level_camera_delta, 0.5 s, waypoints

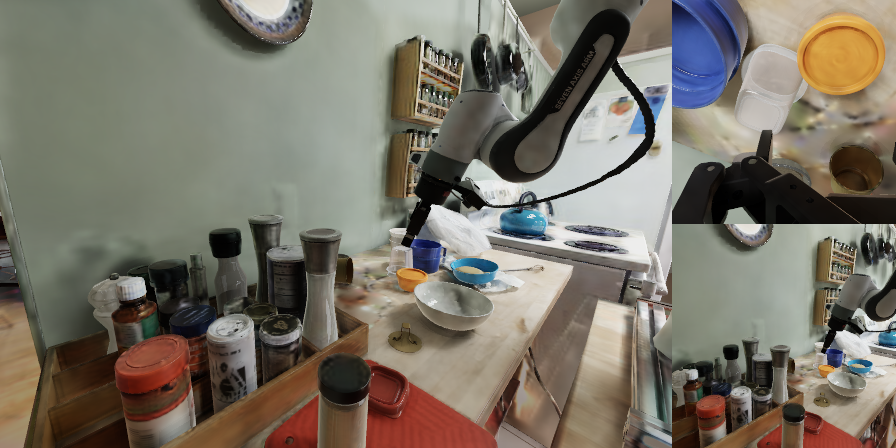R 184 167 632, -28 92 26, -39 14 -91, 85. Camera 293, 0 20 98, 100 -1 0

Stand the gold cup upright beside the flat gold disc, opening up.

R354543488532475518501
